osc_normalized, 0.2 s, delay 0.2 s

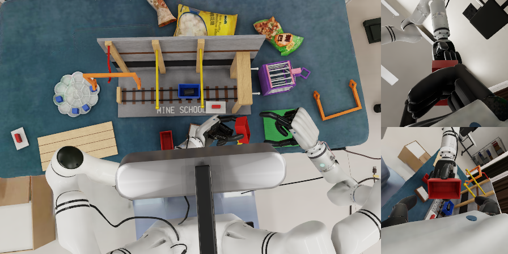R 298 -222 261, 11 92 -37, 67 21 71, 96, tips -2 75 139, -10 161 145, -18 70 92, -34 75 80, -51 77 69. L 303 -162 237, -10 -92 37, 74 -32 -60, 41, tips -1 94 123, 17 130 147, 20 69 88, 37 74 78, 53 78 69. Camera 193 3 1127, 15 -1 -99, -10 -100 0

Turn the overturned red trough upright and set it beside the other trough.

[0.002, 0.060, -0.006, 0.004, 0.007, 0.015, -0.79, 0.000, 0.000, 0.000, 0.000, 0.000, 0.000, 0.000, 0.000, 0.000, 0.000, 0.000, 0.000, 0.000, 0.000, 0.000, 0.004, 0.001, 0.002, 0.000, 0.000, 0.000, 1.00, 0.000, 0.000, 0.000, 0.000, 0.000, 0.000, 0.000, 0.000, 0.000, 0.000, 0.000, 0.000, 0.000, 0.000, 0.000]
